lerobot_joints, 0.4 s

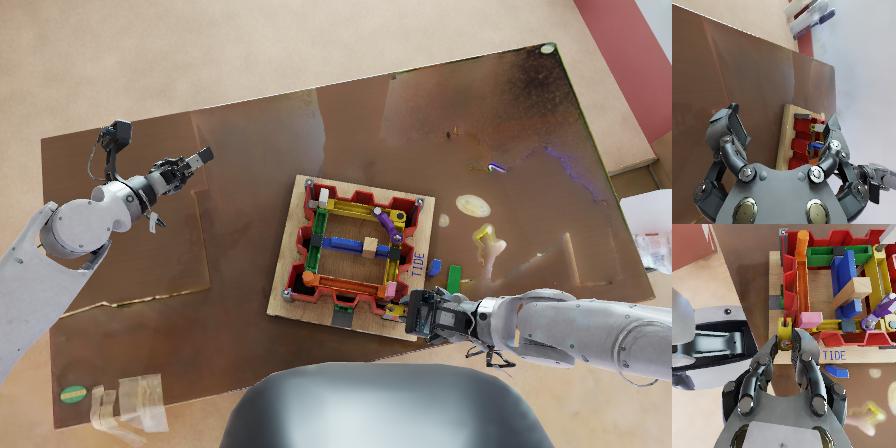R joints 33 -43 -75 -120 -25 -5 -17, 290 -102 123, 13 77 -62, 99 -16 1, 18. L joints -128 28 136 -88 -26 3 -22, 542 290 171, 70 -50 -51, 4 -69 73, 107. Camera 190 16 1005, 28 1 -96, 4 -100 0
{"right_j1.pos": 33.0, "right_j2.pos": -43.4, "right_j3.pos": -75.2, "right_j4.pos": -119.8, "right_j5.pos": -24.9, "right_j6.pos": -4.5, "right_j7.pos": -16.9, "right_grip.pos": 15, "left_j1.pos": -127.6, "left_j2.pos": 28.4, "left_j3.pos": 136.1, "left_j4.pos": -87.8, "left_j5.pos": -26.2, "left_j6.pos": 2.6, "left_j7.pos": -22.4, "left_grip.pos": 89}

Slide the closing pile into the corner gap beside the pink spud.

{"right_j1.pos": 30.4, "right_j2.pos": -44.1, "right_j3.pos": -74.6, "right_j4.pos": -118.4, "right_j5.pos": -25.3, "right_j6.pos": -3.6, "right_j7.pos": -17.7, "right_grip.pos": 0, "left_j1.pos": -127.6, "left_j2.pos": 28.4, "left_j3.pos": 136.1, "left_j4.pos": -87.8, "left_j5.pos": -26.2, "left_j6.pos": 2.6, "left_j7.pos": -22.4, "left_grip.pos": 90}
